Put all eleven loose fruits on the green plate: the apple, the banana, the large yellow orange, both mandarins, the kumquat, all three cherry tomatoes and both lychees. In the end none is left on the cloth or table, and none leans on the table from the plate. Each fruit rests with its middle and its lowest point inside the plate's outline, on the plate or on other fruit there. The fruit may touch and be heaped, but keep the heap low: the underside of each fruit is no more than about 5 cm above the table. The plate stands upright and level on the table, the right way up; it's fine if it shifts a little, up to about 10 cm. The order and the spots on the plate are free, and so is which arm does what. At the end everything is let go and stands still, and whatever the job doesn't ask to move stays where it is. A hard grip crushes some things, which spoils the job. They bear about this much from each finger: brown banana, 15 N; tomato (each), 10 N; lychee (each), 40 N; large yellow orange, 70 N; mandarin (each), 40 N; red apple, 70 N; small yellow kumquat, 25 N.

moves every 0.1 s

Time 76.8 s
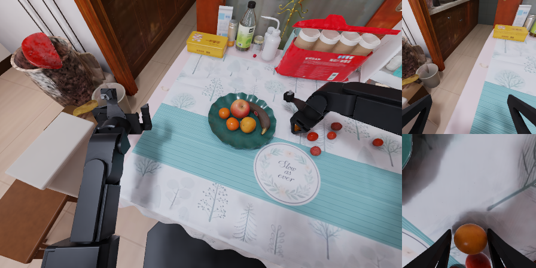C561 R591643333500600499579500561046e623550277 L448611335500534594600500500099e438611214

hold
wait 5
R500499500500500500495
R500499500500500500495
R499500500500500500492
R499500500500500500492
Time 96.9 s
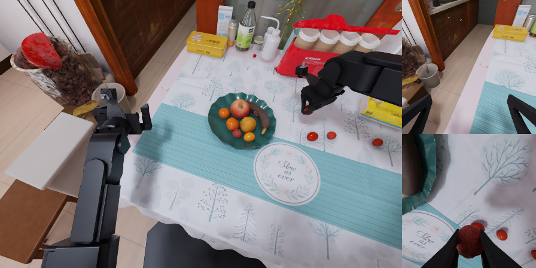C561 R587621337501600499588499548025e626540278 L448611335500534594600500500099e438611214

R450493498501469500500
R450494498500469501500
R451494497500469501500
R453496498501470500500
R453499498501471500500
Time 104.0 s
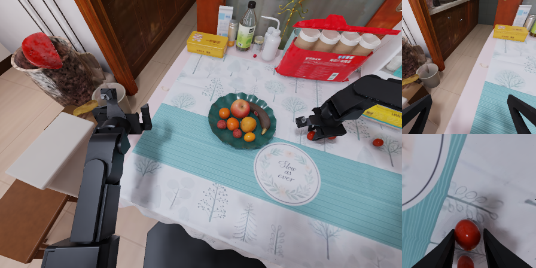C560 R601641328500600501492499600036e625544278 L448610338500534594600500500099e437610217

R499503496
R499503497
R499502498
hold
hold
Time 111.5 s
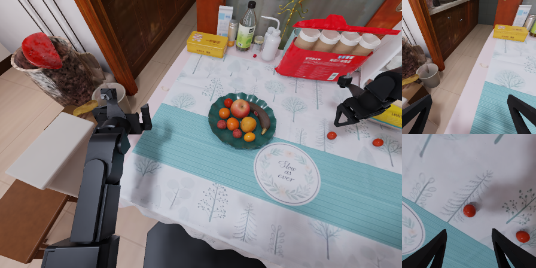C560 R617623330500600501594500534058e636534264 L448610338500534594600500500099e437610217

R506523495
R501517497
R498507500
R501502499
R502501498
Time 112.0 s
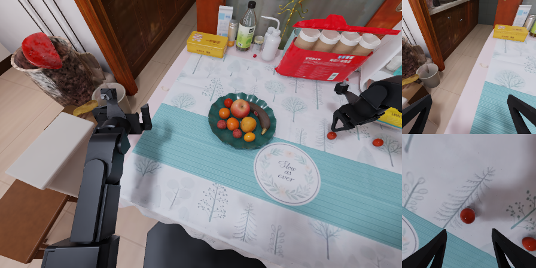C560 R618629329500600500595500533058e635537266 L448610338500534594600500500099e437610217

R502501498
R501501498
R501501497
R501500498
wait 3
R498507499
R496514498
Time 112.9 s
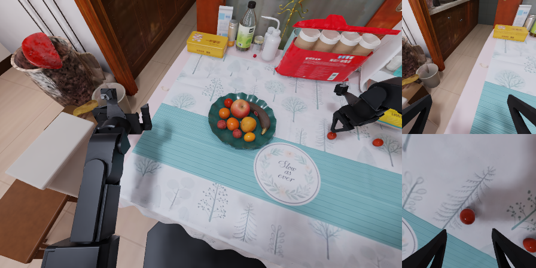C560 R618630328500600501595500533058e635538266 L448610338500534594600500500099e437610217

R497525497
R497530499
R500524499
R504516498
R505506500499501499476
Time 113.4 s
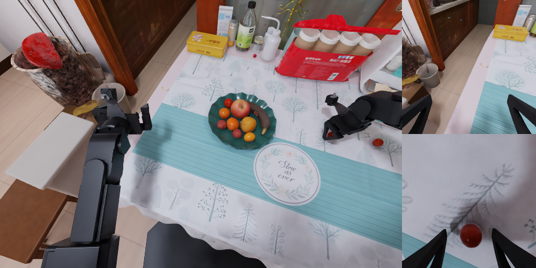C560 R618641327500600500595500533053e632543268 L448610338500534594600500500099e437610217

R503502501499501499475
R498501502500500500487
R498500502
R498500501
hold
hold
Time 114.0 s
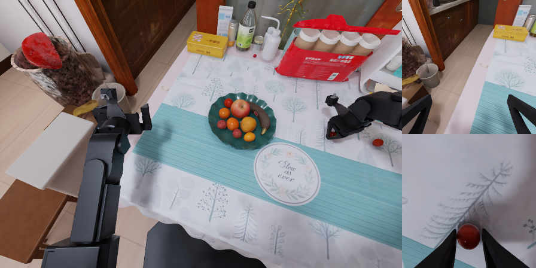C560 R618642327500600499595500532033e631544269 L448610338500534594600500500099e437610217

hold
hold
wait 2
R501499500500500500495
R501499500500500500495
R500499500500500500495
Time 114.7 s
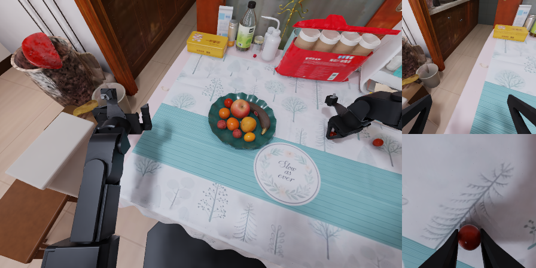C560 R618642327500600499595500532028e631544269 L448610338500534594600500500099e437610217

R500499500500500500495
R500499500500500500495
R500499500500500500495
hold
hold
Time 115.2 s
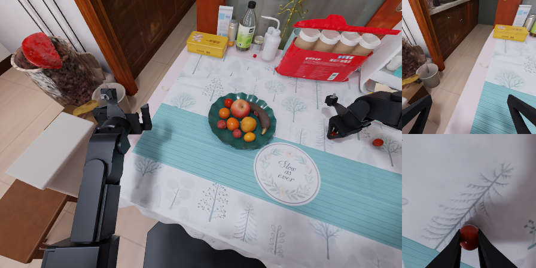C560 R618642327500600499595500532020e631544269 L448610338500534594600500500099e437610217

hold
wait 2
R502486505
R504473510
R488462513
R475458509503499501500
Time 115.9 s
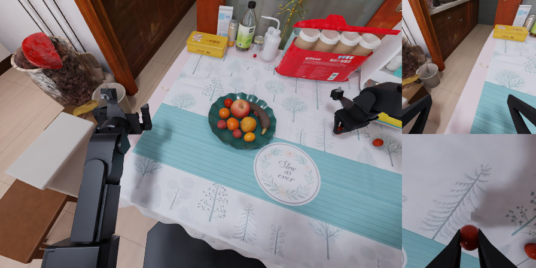C560 R621635329505600497596496529020e632541269 L448610338500534594600500500099e437610217

R444464503502492504500
R423469502502486505500
R417474502502479505500
R417479501502474505500e489507514
R425483500501472504500e487508516
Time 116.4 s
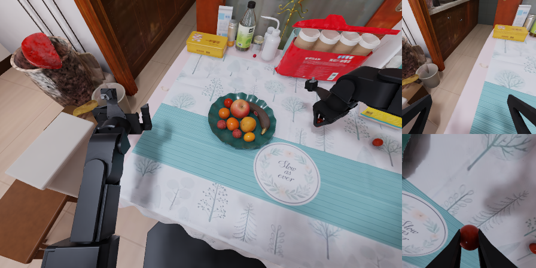C561 R598626327505600498588497548020e632540269 L448611335500534594600500500099e438611214

R430486497501473505500
R434488497501473503500
R436486498501472502500
R434490497501472503500
R435494496501473503500
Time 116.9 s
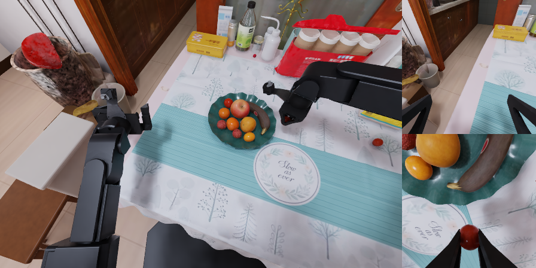C561 R567623327502600499555500584020e621544281 L448611335500534594600500500099e438611214

R434500494500474502500
R433503494501476502500
R431505496501481501500
R431506497500487501500e451508531
R442512500500493501500
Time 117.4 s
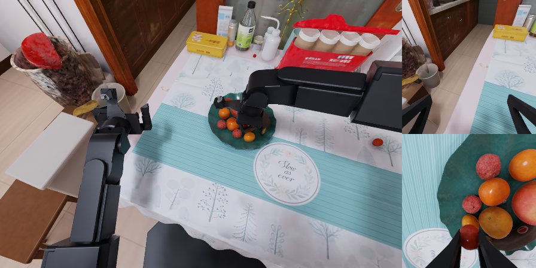C561 R533627324500600499524501597020e602550294 L448611335500534594600500500099e438611214

R457518504
R480525503
R495530500
R504525499
R504516501
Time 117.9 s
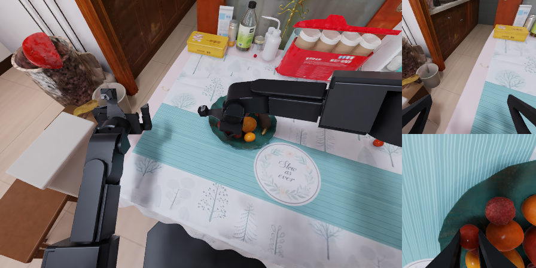C560 R525636327500600500524500597020e591555300 L448610338500534594600500500099e437610217

R500506501
R498502499
hold
hold
hold
hold
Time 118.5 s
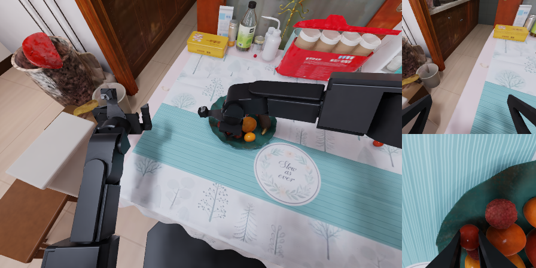C560 R525637327500600500525500597020e590555300 L448610338500534594600500500099e437610217

hold
hold
R499500500500500500511
R498500500500500499511
R501488505500500499507
R505475510
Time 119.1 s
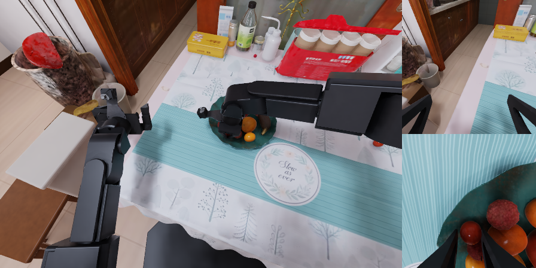C560 R525637327502600499524501597030e591554300 L448610338500534594600500500099e437610217

R515464511
R523457509
R543462500501501503529
R551467493501499503529
R558474491501503502517e552471474
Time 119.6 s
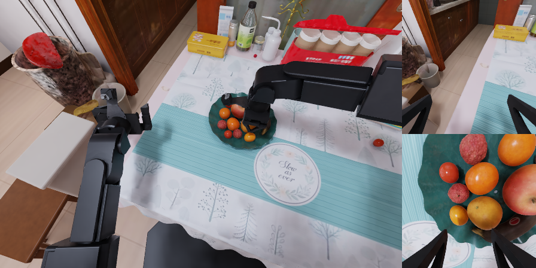C560 R546625330503600499528500596057e606545295 L448610338500534594600500500099e437610217

R557476493501507503500e548473471
R555479491501509502500
R554484489500512502500
R551486490500514502500
R549486492501516502500
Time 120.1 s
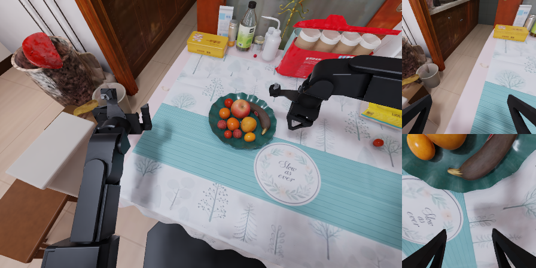C560 R577619328503600499550500587059e625535280 L448610338500534594600500500099e437610217

R548488491501517502500
R549490490501518502500
R549491492501518502500
R551492494501519501500
R554493496501520501500
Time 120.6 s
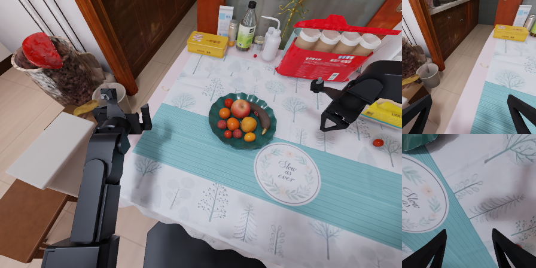C560 R600617324500600499573501568059e636530266 L448610338500534594600500500099e437610217

R561494498500521500500
R565496498500521499500
R565498498501520499500e510499477
R567503496501518500500e508503481
R570507495501517500500
